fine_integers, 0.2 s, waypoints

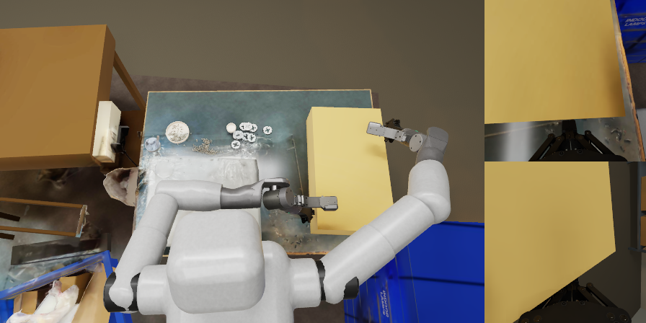R 531 -611 94, 63 6 -77, 77 -22 61, 0. L 214 -289 87, -4 -57 -82, -100 7 1, 0. Camera 20 -34 1182, 34 -1 -94, -5 -100 -1
53063,-61075,9390,20515,16789,7838,0,21355,-28889,8698,18043,-19251,5570,0

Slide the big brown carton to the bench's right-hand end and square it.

53329,-60607,9107,20174,17111,7637,0,21144,-29821,9060,17953,-19125,5776,0
